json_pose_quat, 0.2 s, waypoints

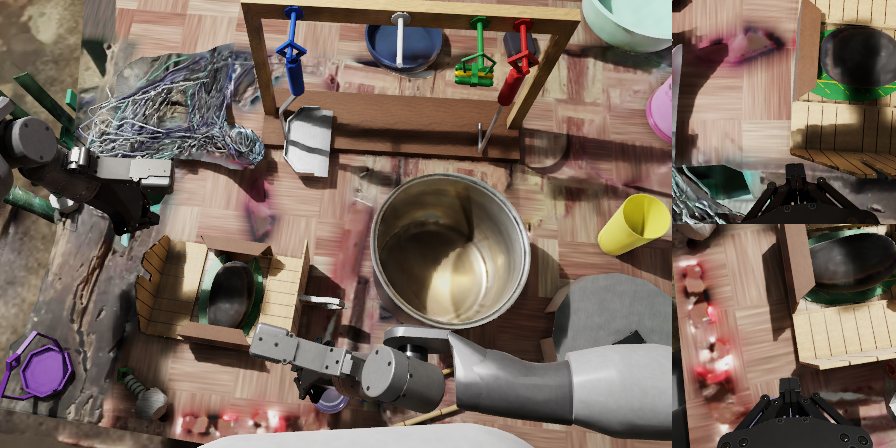R 236 74 78, 17 52 -84, 96 -27 3, 0. L 466 300 101, -4 -40 -91, -100 2 3, 0. Camera 127 20 967, 35 -1 -94, -2 -100 0
{"right": {"position": [0.236, 0.074, 0.078], "rotation": [0.159, -0.762, -0.582, -0.237], "gripper": 0.000}, "left": {"position": [0.466, 0.300, 0.101], "rotation": [0.159, 0.686, -0.697, 0.132], "gripper": 0.000}}

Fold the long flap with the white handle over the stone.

{"right": {"position": [0.272, 0.063, 0.063], "rotation": [0.166, -0.768, -0.575, -0.228]}, "left": {"position": [0.455, 0.330, 0.078], "rotation": [0.174, 0.706, -0.665, 0.172]}}
